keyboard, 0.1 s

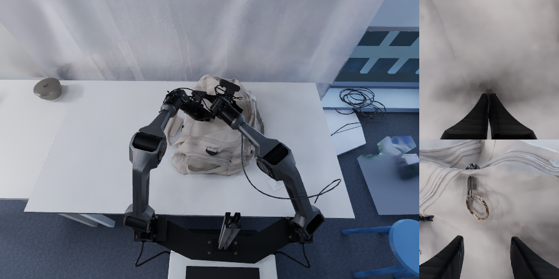R 67 780 649, 16 71 68, 91 16 -38, 41. L -15 842 600, 52 84 14, 78 -39 -49, 0. Camera 945, -1 86 51, 100 1 0

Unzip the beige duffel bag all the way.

-
